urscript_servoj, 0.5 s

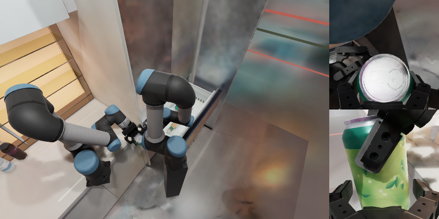R joints -210 -82 153 -97 -62 195, 152 -48 358, -46 81 -38, 88 48 -4, 84. L joints -244 -95 155 -168 -124 84, 141 -40 413, -38 -48 -79, -50 82 -26, 63. Camera -386 -110 1381, 61 -11 -78, -18 -98 0
servoj([-3.6597, -1.4274, 2.6739, -1.6857, -1.0768, 3.3992]) # right
rq_move(4) # right
servoj([-4.2516, -1.6494, 2.6971, -2.9380, -2.1612, 1.4703]) # left
rq_move(67) # left

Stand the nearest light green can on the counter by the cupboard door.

servoj([-3.7260, -1.4433, 2.5952, -1.5773, -1.1371, 3.3679]) # right
rq_move(0) # right
rq_move(184) # left
